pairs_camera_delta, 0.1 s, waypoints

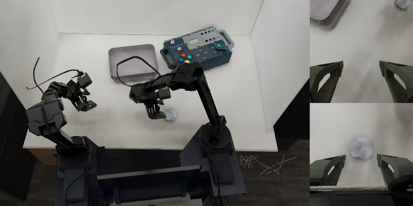R 39 34 1327, 56 37 74, 11 85 -51, 68. L -290 -16 1257, 47 18 87, 53 73 -44, 68. Camera 1233, 0 -50 -86

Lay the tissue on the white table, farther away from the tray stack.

R: position x=+4 y=+13 z=+20 rotation rx=+0.0 ry=-0.1 rz=+0.0 grip=+1 | L: position x=+0 y=+0 z=+0 rotation rx=-0.1 ry=+0.1 rz=+0.1 grip=+1
